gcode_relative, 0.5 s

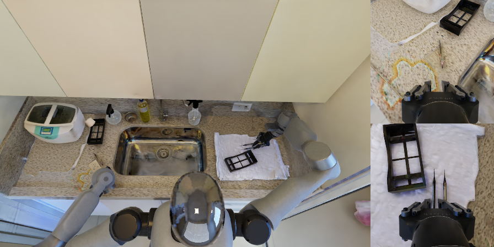R 492 -410 17, -6 35 -93, 98 17 0, 17. L 301 481 51, 42 37 -83, 66 -76 0, 25. Camera -113 41 1183, 55 -1 -83, 1 -100 2

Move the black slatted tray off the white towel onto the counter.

T1 G91 G1 X0.0 Y-1.1 Z11.5 A0.0 B0.3 C0.2 S21.3
T2 G91 G1 X0.0 Y0.0 Z0.0 A0.0 B0.0 C0.0 S23.9
